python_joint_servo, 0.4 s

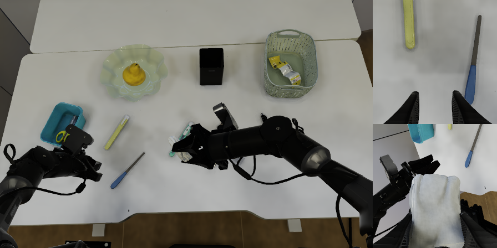R joints 34 95 -58 78 47 -1, 233 48 227, 1 88 -48, -30 -46 -84, 37. L joints 13 76 -30 -28 35 63, 241 303 92, 31 -21 -93, -48 -88 3, 28. Camera 8 1 887, 41 6 -91, 4 -100 -5
right.servo_j([0.592, 1.652, -1.006, 1.364, 0.827, -0.011])
right.gripper.move(0.037)
left.servo_j([0.224, 1.333, -0.529, -0.486, 0.617, 1.096])
left.gripper.move(0.028)

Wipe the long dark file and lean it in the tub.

right.gripper.move(0.000)
left.servo_j([0.116, 1.267, -0.400, -0.602, 0.526, 1.211])
left.gripper.move(0.029)
